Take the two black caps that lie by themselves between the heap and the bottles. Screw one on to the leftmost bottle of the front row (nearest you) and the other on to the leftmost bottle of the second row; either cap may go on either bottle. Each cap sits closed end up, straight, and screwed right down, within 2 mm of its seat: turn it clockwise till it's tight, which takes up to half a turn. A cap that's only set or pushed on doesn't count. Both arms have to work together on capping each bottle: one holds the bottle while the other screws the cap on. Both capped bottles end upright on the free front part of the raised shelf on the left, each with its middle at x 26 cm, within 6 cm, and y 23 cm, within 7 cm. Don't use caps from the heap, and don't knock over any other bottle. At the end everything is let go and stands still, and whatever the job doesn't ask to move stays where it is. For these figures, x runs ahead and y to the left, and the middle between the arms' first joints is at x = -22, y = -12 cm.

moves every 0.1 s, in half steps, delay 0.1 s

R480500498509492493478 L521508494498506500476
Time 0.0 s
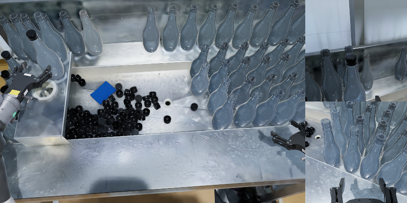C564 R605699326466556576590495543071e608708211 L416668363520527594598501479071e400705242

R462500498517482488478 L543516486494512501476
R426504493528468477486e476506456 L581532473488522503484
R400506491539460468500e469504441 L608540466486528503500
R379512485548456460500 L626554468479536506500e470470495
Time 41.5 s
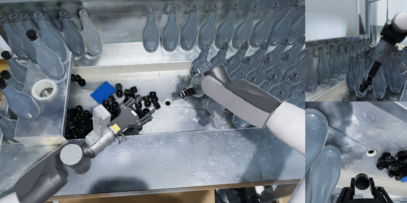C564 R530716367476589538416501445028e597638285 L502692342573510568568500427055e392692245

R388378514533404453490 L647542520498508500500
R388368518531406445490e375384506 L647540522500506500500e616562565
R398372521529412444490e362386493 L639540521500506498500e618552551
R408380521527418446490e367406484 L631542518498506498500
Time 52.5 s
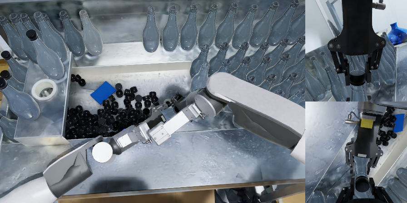C564 R520686334480593532444463574029e599613267 L522699340583509556549537421036e400695257

R500500500490552517500e511524513 L498506502
R498500498488552519500 L498506502
R498500498488552519500 L498506502
R498500498488546517507 L498506502
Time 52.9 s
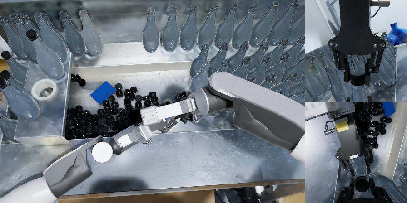C564 R521686335480593532483464592030e601616269 L522699340583509556549537421036e400695257

R498502498491540515500 L498506502
R498502498495522510500 L498506502
R498502498498506502500 L498504502
hold
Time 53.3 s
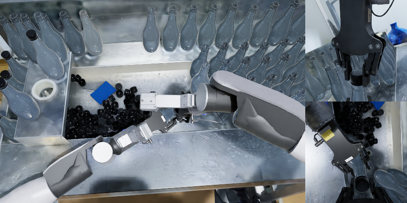C564 R521686335480592533507468595029e602620271 L522699340583509556549537421036e400695257

hold
hold
hold
hold
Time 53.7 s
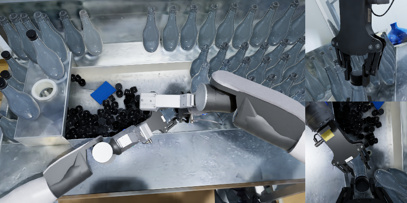C564 R521686335480593532507468595029e602619271 L522699340583509556549537421036e400695257

R500500498500500500516
R500500498500500500516
R500500500500498500510
L505498494
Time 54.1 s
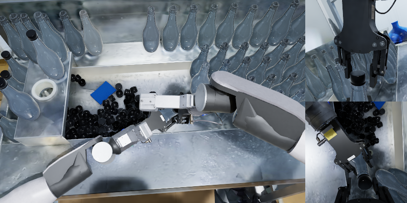C564 R520687334480593532507469595043e602619271 L521700340582510557550537422036e400695257

R502498504 L505498494
R502498504 L504498496
R502498504 L502498496
R506476499
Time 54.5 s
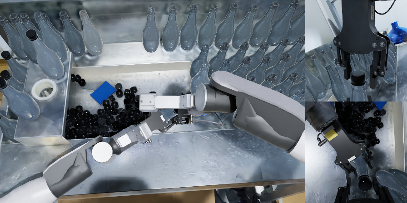C564 R520687334480593531506469595044e602619271 L521700340582509556550537422036e400695257

R511456491
R525424488506502503500 L482488500496498498490
R537404487512502505500 L464474501492496495490
R535414493513502507500 L432450502491494493490
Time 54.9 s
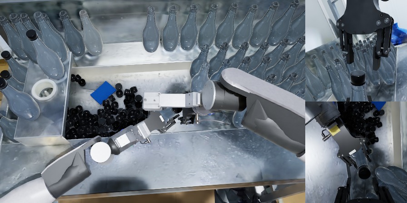C564 R523677331479593532507469595044e604617266 L519698340582509556550535421036e398694255

R528436499512500505500 L410434500489492491490
R518468502506500503500 L390424498489488489490
R506486503 L382422491487486489490
R504496502 L379424483489484489490
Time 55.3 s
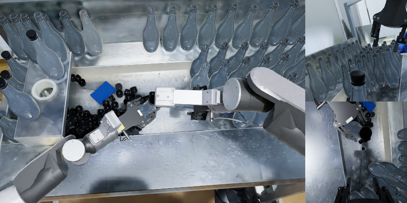C564 R528667330477590537508464593044e608616259 L501685339579509561558522421036e388685245

R502496502 L377426478491482487490
R502496504 L378430473491482487490e458408392
R502498504 L376432470493480487490
R502498502 L372438474495478489490
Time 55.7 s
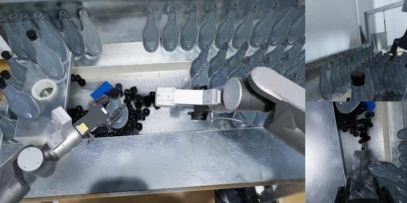C564 R528666330476590537508464593044e608616259 L476669334572505569569508428036e379667225

L368450478493476491490
L360470491494470495490
R502498504 L356484499498466500490
R502498504 L353498506498462500490
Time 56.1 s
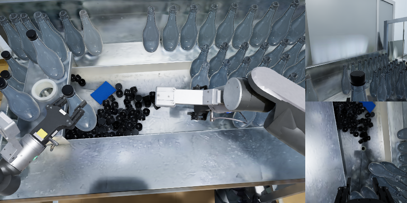C564 R528666330476590536508464593044e608616259 L450659330558502581581500442036e380642205

L352504510500460502490
L383516509500468502490
L411522508500476500490e504506482
L453528504500488500490e495520493
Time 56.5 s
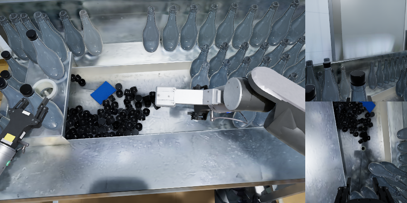C564 R528666330476590537508464593044e608616259 L425661332538502593593500462036e385633197

L478528502
L494524501
L492524503
L494514501
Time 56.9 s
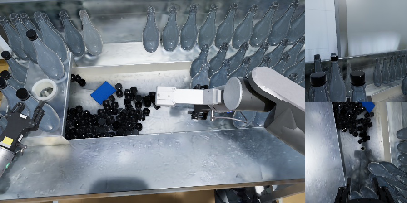C564 R528666330476590537508464593044e608616259 L421666332535502594594500465036e384635197

L494506501
L494506501
L494506501
L494506499
L494506499
L494506499
L494506499
L494506499
L494506499
L494506499
L496504502
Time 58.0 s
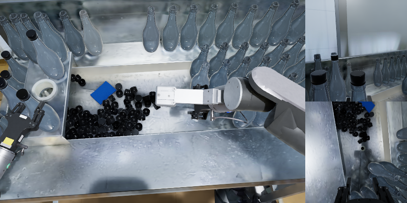C564 R528666330476590537508464593044e608616259 L421666332535501594594500465036e384636197

L498504502
L498504500
L498504500
L498504500
L498504500
L498504500
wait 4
L500504500498500500521
L500502500498500500521
L500502500498500500518
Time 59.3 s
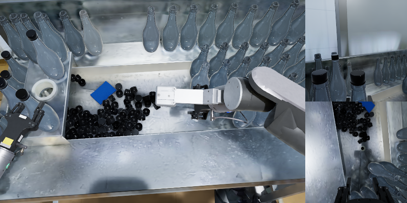C564 R528666330476590537508464593044e608616259 L420667332534502594594500466045e384636197

L504494500
L504492500
L504492500
L506492501
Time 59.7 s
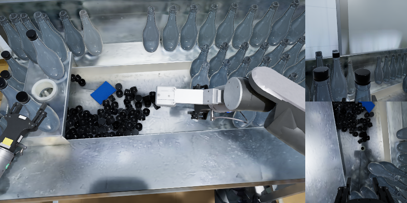C564 R528666330476590537508464593044e608616259 L420668332534504594594499466055e384635197

L501492484508502499500
L495492469514502495500
L487500449517502494500
L482502434521504492500
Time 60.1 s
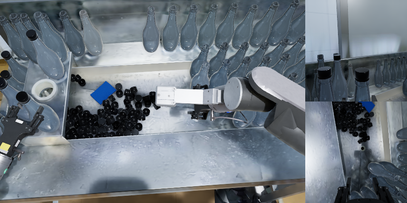C564 R528666330476590537508464593044e608616259 L419667330534498594594500466055e385634196

L483506442519502494500
L486506458513500495500e503508484
L496500478506502497500e501510488
L499492494
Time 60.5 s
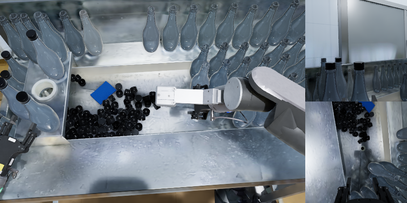C564 R528666330476590537508464593044e608616259 L415669318535485592594500465055e387633193

L504490500
L504492500
L506492501
L506492501
L506492501
L506492501
L506492501
L504494500
